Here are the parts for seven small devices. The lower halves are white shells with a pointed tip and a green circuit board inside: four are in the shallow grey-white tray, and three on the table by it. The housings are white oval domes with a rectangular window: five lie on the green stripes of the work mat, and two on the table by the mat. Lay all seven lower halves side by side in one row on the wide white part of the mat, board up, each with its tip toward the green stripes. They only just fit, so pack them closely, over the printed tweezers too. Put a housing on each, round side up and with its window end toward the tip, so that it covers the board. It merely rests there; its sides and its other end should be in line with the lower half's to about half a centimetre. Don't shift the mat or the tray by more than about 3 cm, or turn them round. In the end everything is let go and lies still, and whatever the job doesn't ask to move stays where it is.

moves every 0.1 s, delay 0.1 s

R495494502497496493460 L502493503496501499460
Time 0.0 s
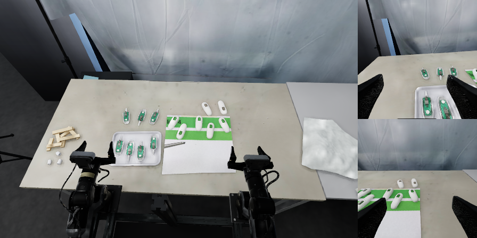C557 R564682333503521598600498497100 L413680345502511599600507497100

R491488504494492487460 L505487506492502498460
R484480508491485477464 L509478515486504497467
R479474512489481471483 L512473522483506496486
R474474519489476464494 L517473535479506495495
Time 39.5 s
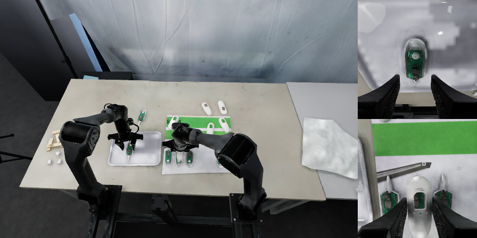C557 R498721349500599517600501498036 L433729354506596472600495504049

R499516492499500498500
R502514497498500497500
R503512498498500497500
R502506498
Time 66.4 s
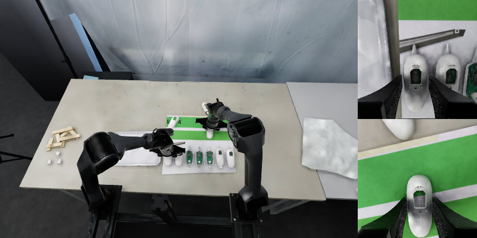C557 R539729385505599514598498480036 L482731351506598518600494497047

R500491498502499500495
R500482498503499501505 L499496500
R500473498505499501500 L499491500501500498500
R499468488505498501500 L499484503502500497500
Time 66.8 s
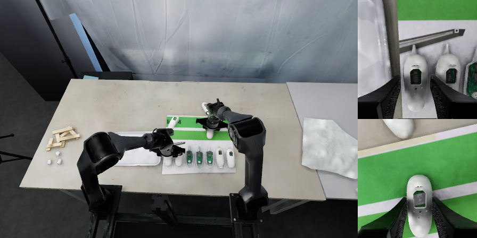C557 R539727385504599515598499480036 L482731351507598518600494496046

R498467477504497501500 L500476505503499496500
R496475460503494501500 L500479519503502497506
R493483448503492501500 L502483532502505499506
R492490437503491502500 L503489547503509500500
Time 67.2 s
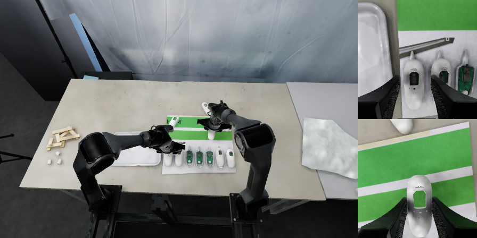C557 R539719373503598517599500483036 L484725357512597523599490493051

R490493436505490503500 L503495554502512501500
R490496440506492503500 L503500561502514502500
R490498445506493504500 L504501566502516502500
R492507463503496502500 L505502564502515502500
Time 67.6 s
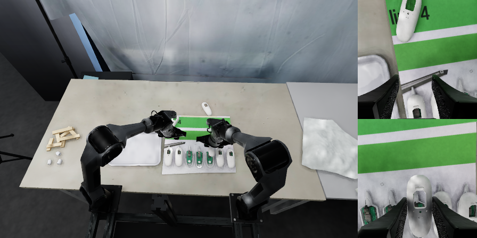C557 R537718351500598520600502493036 L486724378513596524597492478051

R494515478500497499500 L504503559502514502500
R496516492498498498500 L504505548501512501500
R498516498497498497500 L503507540500511501500
R499513500498498497500 L503508528500508500500
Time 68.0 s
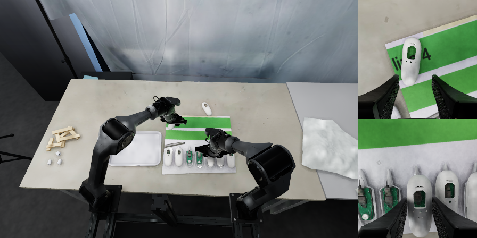C557 R536723345501599517600500493036 L489726398516596525593494464051

R498509501499498498500 L502509519500506500500
R496503504 L502506509499503499500
R495500505 L502502503
R495499505
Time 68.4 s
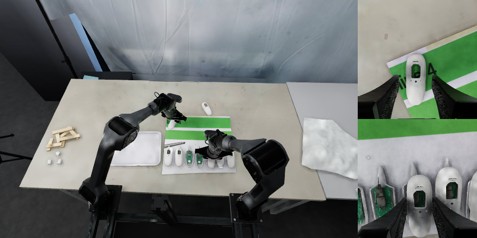C557 R536726345503599514600497494036 L489728403517596524591495459051

R496498504 L502498499
R496498504 L501499499
R496498504 L501499499
R497498504
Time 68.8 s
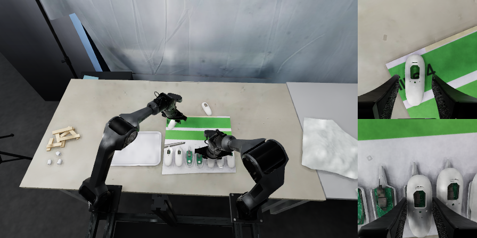C557 R536726345503599514600498495036 L490728403517596524591494459051

R498499502
hold
hold
hold
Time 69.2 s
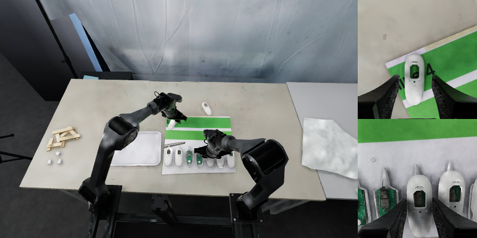C557 R535726346503599516600498495036 L490728403517596524591493459051

hold
R500500500500500500514 L499508500499500501500
R500500500500500500508 L499516500498500502500
L499521499497500503500
L499522499497500503500
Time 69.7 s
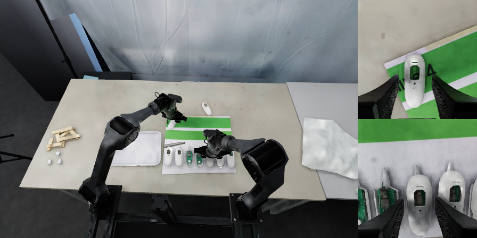C557 R535726346503599516600498495045 L490732402516596522591494459051

R500496500501500501500 L499513500
R500491500503500502500 L500506500
R500483503505500503500 L500503500500500500480
R501478504505500504500 L500502500500500500480
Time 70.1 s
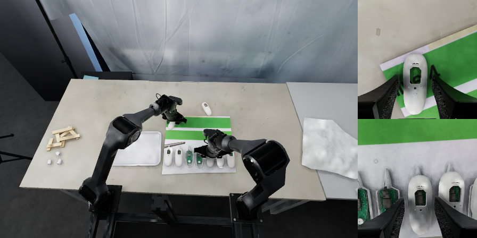C557 R534723346501598519600500495045 L490735402515597520591494459043

R502482517503498502508 L499502500500500501489
R503487529501497500508 L499501500501500500495
R502492544500495499505 L499500500501500500495
R503498551499493498500 L499501500500500500495
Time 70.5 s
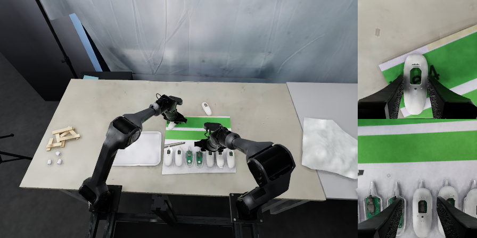C557 R534718356498597524600502500052 L490735402515597520591494459037

R503501560498491498500 L499495500501500500505
R503502566498490498500 L499489500502500499500
R503503570498489498500 L500480499503500499500
R503503572499488498500 L500471499504500498500
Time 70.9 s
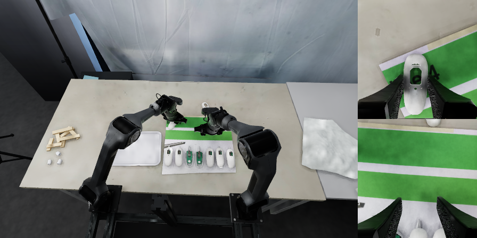C557 R535718379498597525599500511052 L489734402515597520591494459037

R503503571499488498500 L506468487503498498500
R502503570498489499500 L511469474502495498500
R502504563498490499500 L517479458500490499500
R502506556498491499500 L523486446499488499500
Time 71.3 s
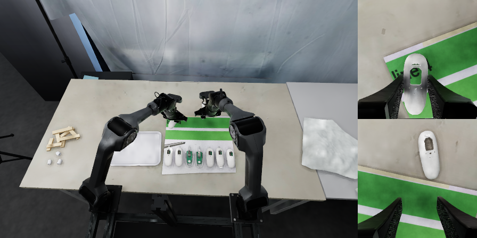C557 R536719405496596526597497524052 L491725396516596523593493464037

R502509544498492499500 L528491437499485498500
R502511537498493500500 L530493432500484497500
R502513525497495500500 L531493431501483496500
R502513517497496500500 L532493432502483496500
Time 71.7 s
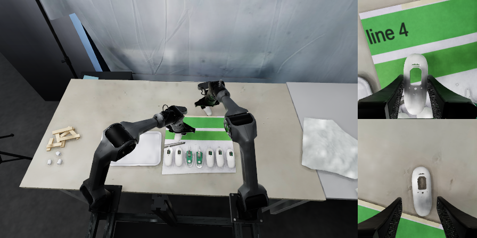C557 R536722420495596526595496532052 L499725373512597522598492481037

R502509507497498501500 L529494439502484496500
R502504501 L527495444502486496500
R502501498 L519503459501491498500
R501500498 L511510472500495501500
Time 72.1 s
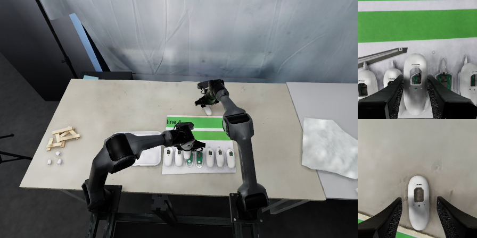C557 R536725422495597525594496534052 L508725353511596525599490495037

R501500497 L503514487500497503500
R501500497 L499517494500499504500
R501500498 L499515498500499503500
R501500498 L500510499500500502500
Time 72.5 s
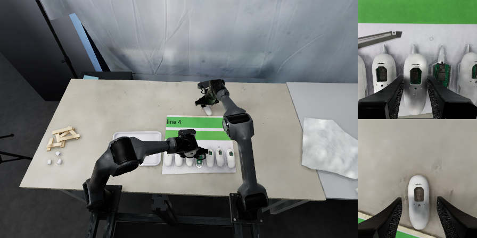C557 R537725422494597524594497534052 L508730350508597524600493498037

L500505500
hold
hold
L502499500
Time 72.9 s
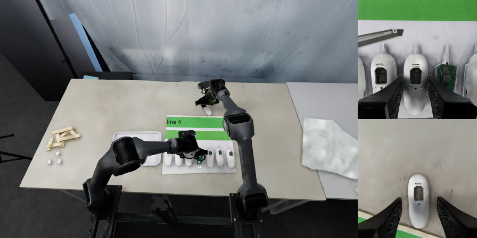C557 R537725422494597524594498534052 L507731350506597524600494498037

L502499500
hold
hold
hold
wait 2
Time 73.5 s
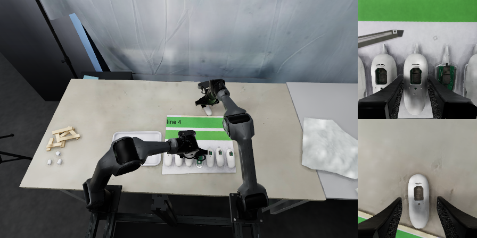C557 R537725422494597523594498534052 L507731350506597525600494498037

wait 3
R500507501499499499500 L500500500500500500514
R499514501 L500501500500500500508
R499520500498499499500
R499522501497499499500
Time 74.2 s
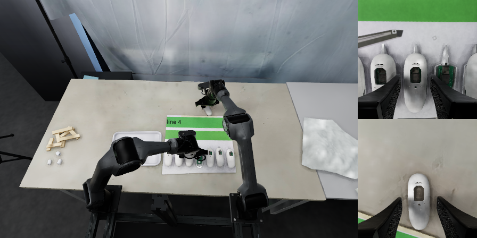C557 R537728421494597522594498534052 L508731350507597525600494498045

R499516502 L500495500
R498507502 L499490500501500499500
R499504501500500500479 L498480500501500498500
R499504501500500500479 L496471500502500497500
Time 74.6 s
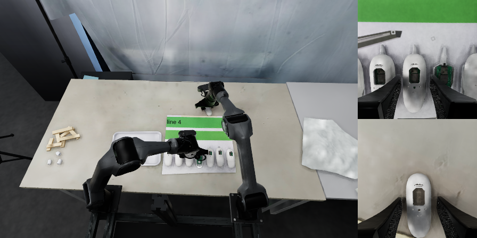C557 R537731422495598521594498534043 L508729350508596525600492497045

R499503501500500500489 L480467501501500498540
R499502501500500499495 L464469502500500500540
R499496501501500500495 L443480504500499503540
R499489500502500500495 L430488506499499503522
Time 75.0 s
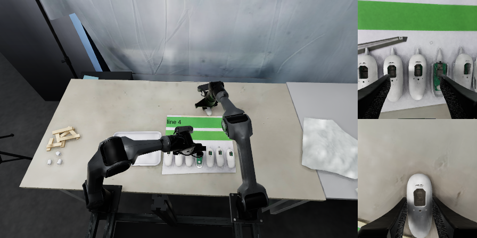C557 R537731422494598521594498534036 L501719351511596527599489497091

R498479498502500500505 L420495507499499503509
R498469497503500500500 L416497509
R495465484503503501500 L415497509501500501500
R493466469502505501500 L415497509501500501500
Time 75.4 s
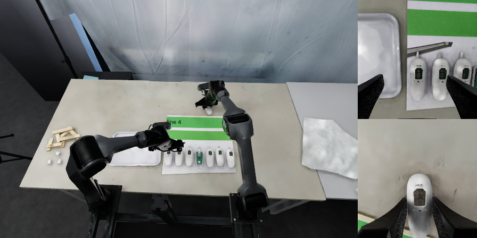C557 R537725420494597522594498534036 L473718354507596527600493500099

R491477451502508502500 L416498508
R488484442503509502500 L416498508500500501500
R486490433504511503500 L423498506
R485492429505512503500 L429499505500500501500
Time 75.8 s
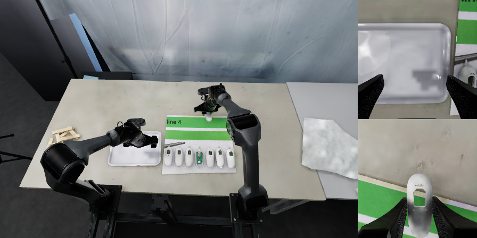C557 R533720400495598520597500524036 L445717359504596527600495501099

R485492425505513503500 L441499504
R485492424505513503500 L449499503
R485493425505513503500 L462499501
R485494425505513504500 L472500500501501500500
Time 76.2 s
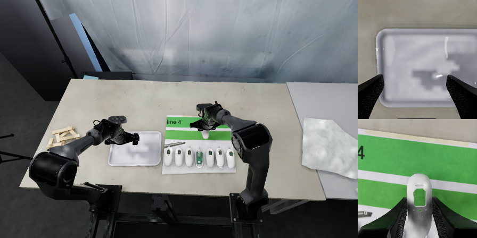C557 R528719372497597523600501509036 L426717361504596526600496501099

R486496430505513504500 L485500499
R487497436504512504500 L494500499
R490505453502508502500 L498499498
R493513466501504500500 L499499498
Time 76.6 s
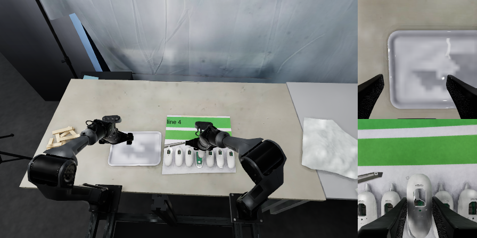C557 R524719350499597525600503496036 L423717362503596527600497500099

R496517483499501498500 L499499498
R497517494498500497500 L500499498
R498515499498499497500 L500500498
R498512501498499497500
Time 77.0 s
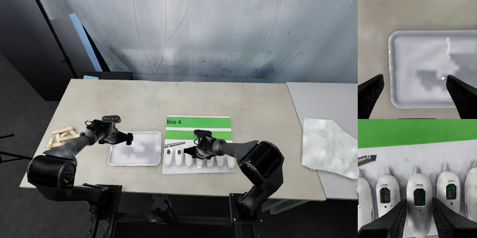C557 R523724345503598522600499494036 L423717361504596527600496500099

R497505503
R496502503
R497500502
R498500502
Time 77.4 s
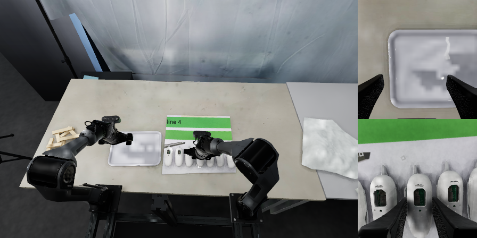C557 R523726345504598521600498494036 L423717361504596527600496501099

R498500502
R498500502
R498500502
R498500502
R498500501
hold
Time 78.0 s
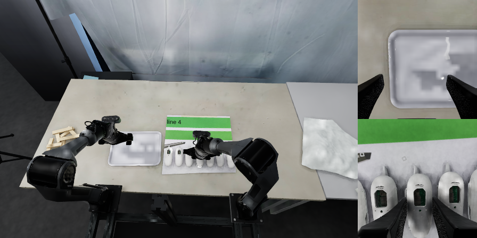C557 R523726345504598522600498495036 L423717361504596527600496501099

hold
hold
hold
R500500500500500500514
R500500500500500500508
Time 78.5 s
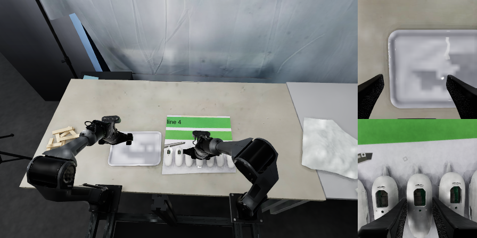C557 R523726345503598522600498495040 L423717361504596527600496501099

hold
hold
R500496500501500501500
R500491500503500502500
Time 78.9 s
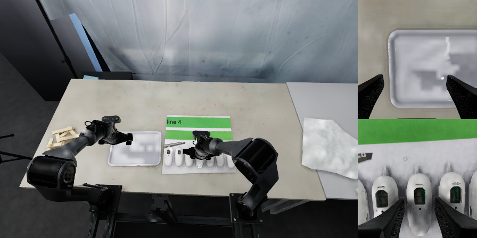C557 R523726345503598522600498495045 L423717361504596527600496501099

R501481501504500504500
R501473501505500505500
R513469504503499502540
R526470507500499499540
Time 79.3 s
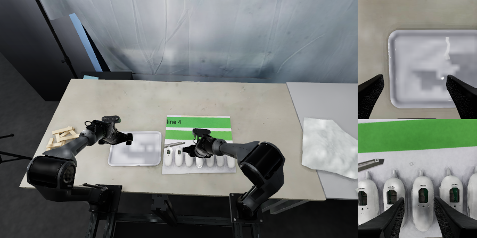C557 R521718347498596529600504497058 L423717361504596527600496501099

R541478512497499496540
R548484517496499496522
R547491518497498497509
R543494516498498498500
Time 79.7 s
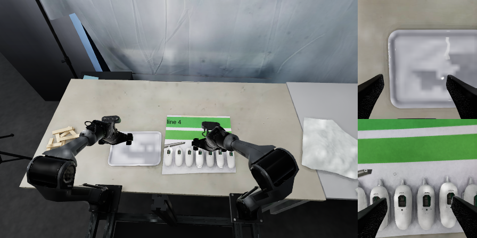C557 R536713353502597525600499497099 L423717361504596527600496501099

R532496512498498498500
R524496509
R514497504
R507499500
